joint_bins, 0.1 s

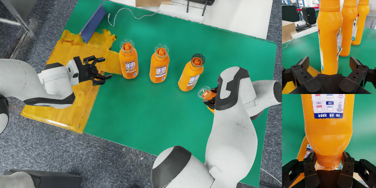R joints -46 28 16 -106 25 123 17, 566 -485 204, 14 47 -87, -95 31 2, 50. L joints -12 31 0 -124 -130 127 115, 616 2 164, 57 -75 -33, -80 -61 -1, 85. Camera 169 -266 1223, 32 7 -95, 23 -97 0

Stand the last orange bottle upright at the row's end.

123 131 130 134 138 122 128 33 128 128 128 128 128 128 128 255
